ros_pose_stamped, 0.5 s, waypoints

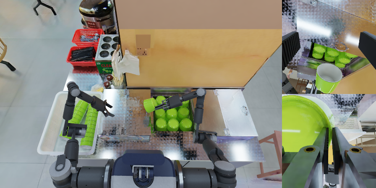R 497 -97 281, -9 85 -53, -100 -7 5, 5. L 459 231 291, 4 -53 -85, 95 30 -14, 73. Camera -91 -2 1390, 54 2 -84, 1 -100 -1
right_pose: {position: {x: 0.4965, y: -0.0968, z: 0.2814}, orientation: {x: -0.631, y: 0.604, z: 0.370, w: 0.316}}
right_gripper: {position: 0.0046}
left_pose: {position: {x: 0.4589, y: 0.2312, z: 0.2906}, orientation: {x: 0.555, y: 0.785, z: -0.212, w: 0.175}}
left_gripper: {position: 0.0729}

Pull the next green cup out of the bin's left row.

right_pose: {position: {x: 0.5368, y: -0.2316, z: 0.2266}, orientation: {x: -0.691, y: 0.677, z: 0.202, w: 0.152}}
right_gripper: {position: 0.0000}
left_pose: {position: {x: 0.4509, y: 0.4119, z: 0.2815}, orientation: {x: 0.417, y: 0.876, z: -0.217, w: 0.108}}
left_gripper: {position: 0.0748}
